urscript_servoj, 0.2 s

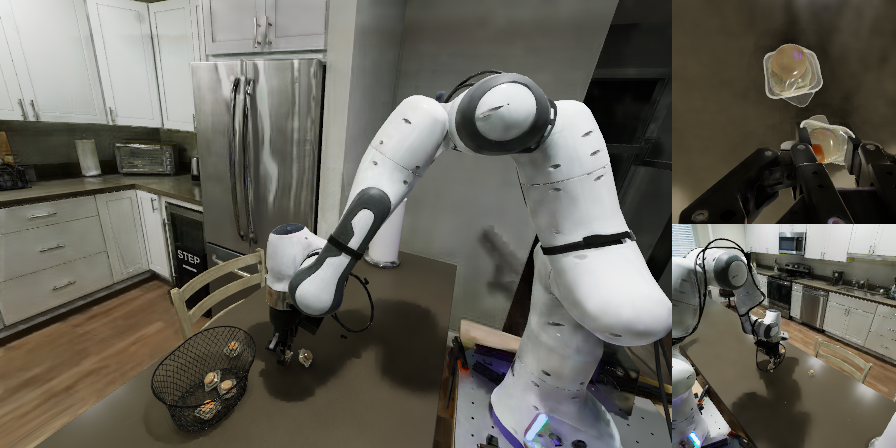R joints 8 27 5 -127 -5 155 10, 538 122 24, 1 0 -100, -14 99 0, 27. Camera 226 562 575, 39 -86 -34, -90 -44 8
servoj([0.1354, 0.4780, 0.0794, -2.2111, -0.0906, 2.7059, 0.1673])
rq_move(178)

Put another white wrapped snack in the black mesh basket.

servoj([0.1291, 0.2941, 0.1129, -2.2036, -0.0534, 2.5006, 0.1583])
rq_move(179)
